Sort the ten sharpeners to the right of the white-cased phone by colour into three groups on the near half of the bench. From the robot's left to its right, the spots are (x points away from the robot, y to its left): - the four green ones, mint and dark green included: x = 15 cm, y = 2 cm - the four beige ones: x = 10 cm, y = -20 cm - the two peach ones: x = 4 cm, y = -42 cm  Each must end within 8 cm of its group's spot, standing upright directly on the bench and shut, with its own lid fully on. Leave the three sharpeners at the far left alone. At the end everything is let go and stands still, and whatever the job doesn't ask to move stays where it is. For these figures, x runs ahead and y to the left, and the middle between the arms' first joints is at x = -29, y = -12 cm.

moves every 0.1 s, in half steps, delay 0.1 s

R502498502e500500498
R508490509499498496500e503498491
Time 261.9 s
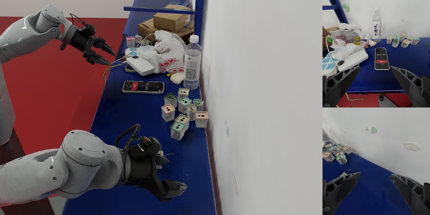C538 R508636354571558540549501413080e393630338 L451635494582557499496503400079e332622457

R514478520498496490500e505496481
R519468529496492487500e507494472
R519464539495490485500e510492464
R520460547497490484500e513488457
R514462556497488484500e514486451
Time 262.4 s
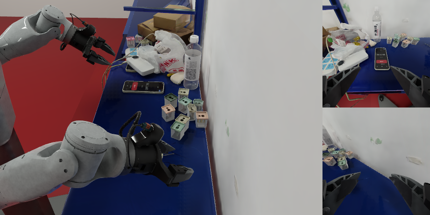C538 R513629360574551543552496415080e394628332 L451635494582557499496503400079e332622457

R509468561498488486500e513482447
R501476565498488490500e515478445
R493488564499490494500e515476445
R486498561502492498500e515472445
R479514556500492502500e515470445
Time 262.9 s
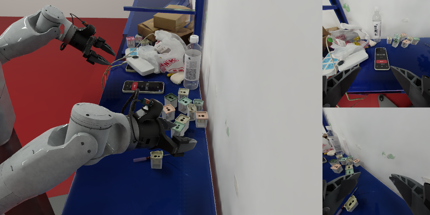C538 R514622376575544549558492419080e398624319 L451635494582557499496503400079e332622457

R473530545499494508500e515468447
R468542536498496513500e514466449
R464550527494500515500e512466453
R462554517493502515500e511466458
R463554508493502515500e510468464
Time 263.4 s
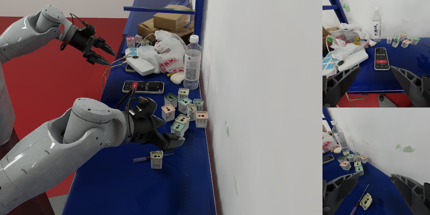C538 R507631385570551550560497420080e401616307 L451635494582557499496503400079e332622457

R465552500493502515500e507472468
R469546495494502513500e506476475
R477534494495502509500e503482481
R485522494495502507500e502488489
R494508499e503496495
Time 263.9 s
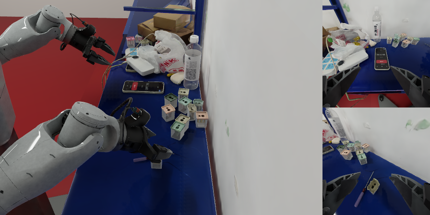C538 R500642384565561546558500418080e403610300 L451635494582557499496503400079e332622457

hold
hold
hold
hold
R500500500500504500464
R500500500500510500464
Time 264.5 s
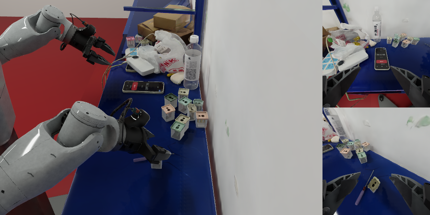C538 R499642384565562545557500418073e403610300 L451635494582557499496503400079e332622457

R496500503502518500477
R496500503502526500495e490524526
R494500503502532502500e492532538
R495498505500534500500
R493498509502536500500
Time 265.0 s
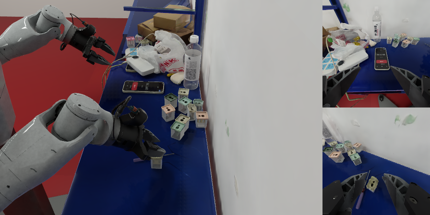C538 R499643383573562529537499407044e401616307 L451635494582557499496503400079e332622457

R493500509504536499500
R493500509504536501500e500530561
R495502507502536502500e508524559
R499502506500530500500
R497508507502526500500
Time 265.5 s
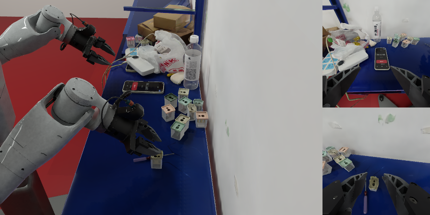C538 R499642383579562504506499400044e399625323 L451635494582557499496503400079e332622457

R497532505502518500500
R497554505500510502500
R496560499
R498552498
R497540496
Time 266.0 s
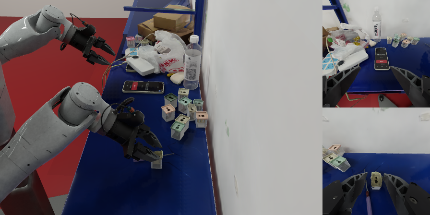C538 R498651384579561496494501400044e397628329 L451635494582557499496503400079e332622457

R497530496
R497520496
R497516496
R499510496500502500473e491502506
R500506498500500500473e491502508
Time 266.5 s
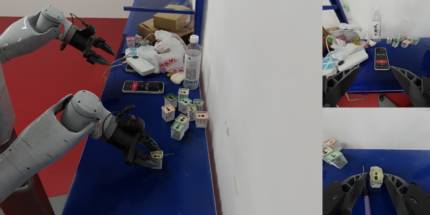C538 R498656384579561496495500400038e397627328 L451635494582557499496503400079e332622457

R498504498500502502485
R497502496498502502492
R497502496500502500492
R499502496500500500492
R500488498
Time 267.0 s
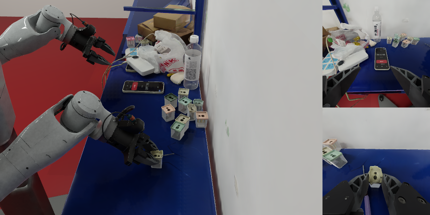C538 R498657384579561496494500400026e395628329 L451635494582557499496503400079e332622457

R500472498
R502460500
R504456501
R502472502
R502486502
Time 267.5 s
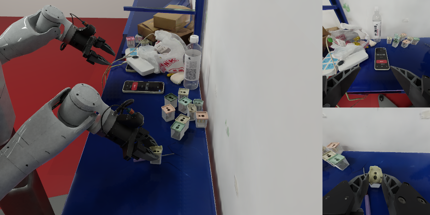C538 R498651383578562496495499400026e396628330 L451635494582557499496503400079e332622457

R502494500
R502496500
R502496502
R502496502
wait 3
R497500505500492500490
R494500511500484500490
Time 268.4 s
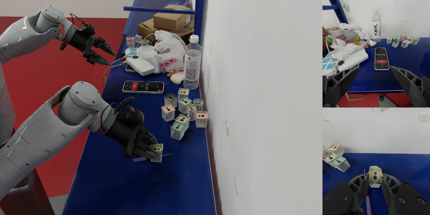C538 R498649384579562497496500400026e396628329 L451635494582557499496503400079e332622457

R487502518498470500490
R484502527498458500490
R480504528498450500490
R480504528498448500490
R480506526496450501490
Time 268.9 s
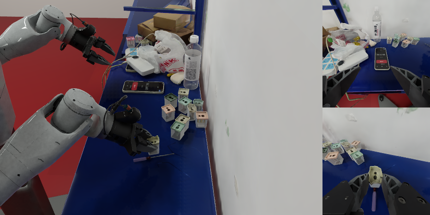C538 R495649391575561524529501404026e399621316 L451635494582557499496503400079e332622457

R480504526496450499490e546436423
R484512523498452498490e544438436
R487524518496456499490
R493534509496474501490
R496536503498486500490
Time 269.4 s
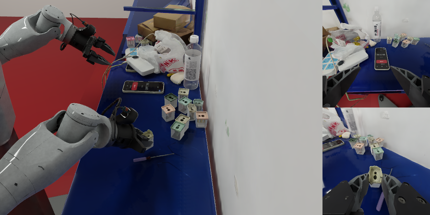C538 R490652399560561552565500424026e407609301 L451635494582557499496503400079e332622457

R496530501498494500490
R499524496
R500512498500500502515
R498506500500500502515
R498504498500500500510
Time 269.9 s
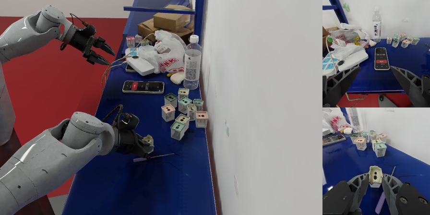C538 R490657399558561554568500427033e409608300 L451635494582557499496503400079e332622457

R498504498
R498504498
R498504498
R498480498
R498456498
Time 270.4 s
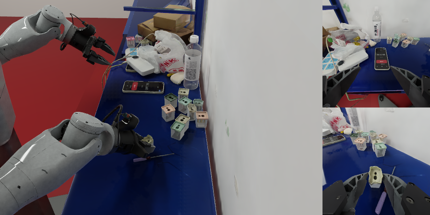C538 R490656399558562554568500427039e409608300 L451635494582557499496503400079e332622457

R504434501
R506432501
R506456501
R504482499
hold
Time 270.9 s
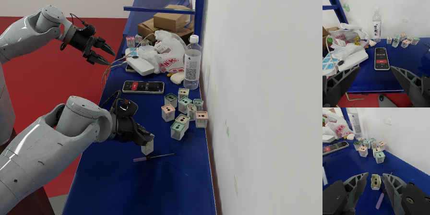C538 R490645399557562554568500427039e410606299 L451635494582557499496503400079e332622457

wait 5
L507500495500502498500e505502503
L527498479495508495500e516506509
L553494454490516492500e532512521
L577488430488524488500e548516532
L596482408487532484500e564518542
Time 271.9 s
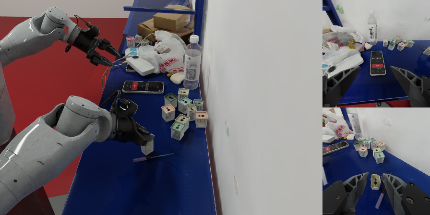C538 R490645399558561554568500427039e410606299 L458634488584554490488499401079e337623460

L605478393487538484500e578516550
L605476378487542486500e589512556
L599476369490546488500e596504561
L589482371494546491500e600492564
L578490377497546494500e603482566
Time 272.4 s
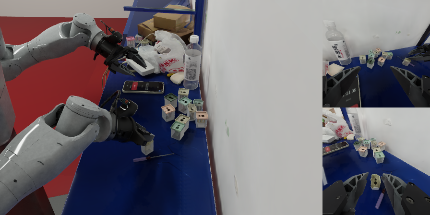C538 R490645399558561554568500427039e410606299 L482629458580540455454492412079e356625473

L564500391502542498500e600470564
L554514414509538503500e596458565
L545528444513532506500e590448562
L540536475515524507500e579440559
L536542506518518509500e568436555
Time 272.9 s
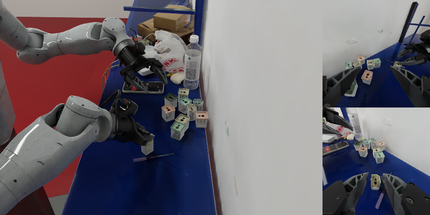C538 R490645399558561554568500427039e410606299 L497631436560543432427494432079e379616489

L534542535520510509500e559434549
L532538555520504509500e546434543
L528534570518500509500e537438536
L525526575515498507500e527446530
L520518572513496506500e518456523
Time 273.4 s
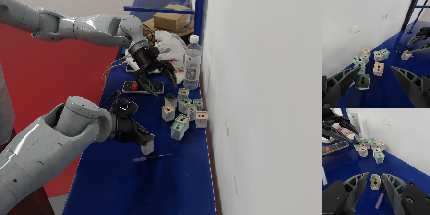C538 R490645399558561554568500427039e410606299 L504640447552557436423498436079e391601500

L514510556511496504500e511466518
L508506535506496501500e506480511
L505502515e501492504
L501502504
hold
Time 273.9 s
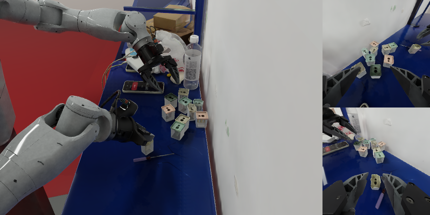C538 R490645399558561554568500427039e410606299 L507642456552561441425500434079e394595503

hold
hold
L501524496500500500473
L505548491500500500473
L501568492500500502484
L497564496
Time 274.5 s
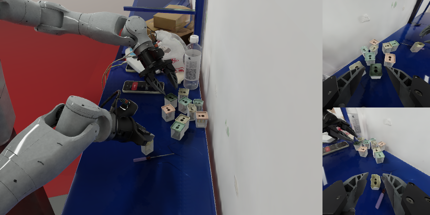C538 R490645399558561554568500427039e410606299 L508648455553561441425501434054e395597502

L498544500
L498528500
L500522500
L498516500500500502473
L498508498500500502473
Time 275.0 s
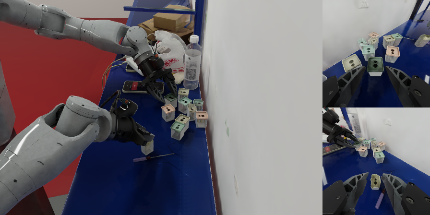C538 R490645399558561554568500427039e410606299 L507656455553561441425500434047e395599499

L500502500500500500484
L500502498500500500491
L500502498500500500491
L500502500500500500491
L500486500
L500472500
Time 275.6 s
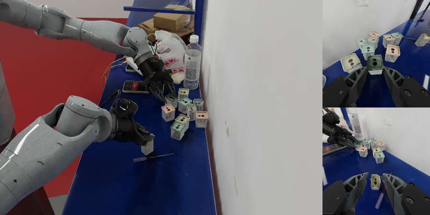C538 R490645399558561554568500427039e410606299 L507657455552562441425500434035e396599499

L500458500
L502456500
L502472500
L502486500
hold
